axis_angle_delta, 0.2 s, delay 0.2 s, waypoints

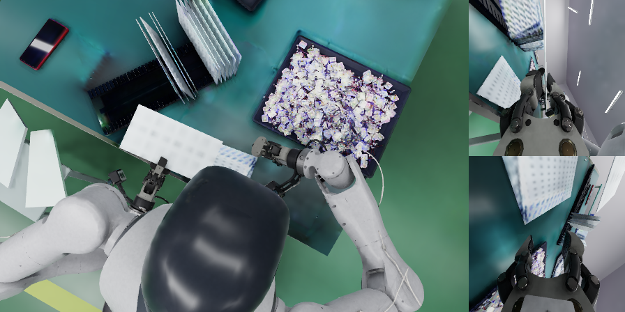R 353 24 65, -10 80 -58, -7 58 81, 60. L 180 244 120, 99 9 14, -12 -15 98, 2. Camera 133 -14 1195, 15 8 -99, 50 -87 0

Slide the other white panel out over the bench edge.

right position: -0.2 4.7 -0.5; rotation: 0.85 0.44 -0.28 0.9; gripper: 6.0
left position: 6.1 3.9 6.9; rotation: 0.61 -0.70 0.37 5.4; gripper: 0.0
